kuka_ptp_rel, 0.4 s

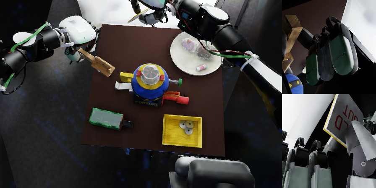R joints -5 -91 100 -67 19 2, 594 58 203, -26 71 -65, -68 -61 -40, 4, tips 46 86 64, 46 58 68, 21 76 6, 35 74 -10, 48 73 -25. L joints 24 -59 90 94 -24 -26, 528 242 70, -23 -32 -92, 85 -52 -3, 15, tips 32 -90 71, 31 -49 73, 20 -73 13, 36 -71 1, 49 -73 -16. Camera 131 19 767, 35 3 -94, 7 -100 0

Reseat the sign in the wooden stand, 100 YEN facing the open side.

R: PTP_REL {A1 2.56, A2 -0.70, A3 4.48, A4 -13.96, A5 16.99, A6 5.50}
R: GRIP(0.0)
L: PTP_REL {A1 1.31, A2 -5.77, A3 14.26, A4 -0.53, A5 -22.92, A6 6.79}
L: GRIP(0.0)
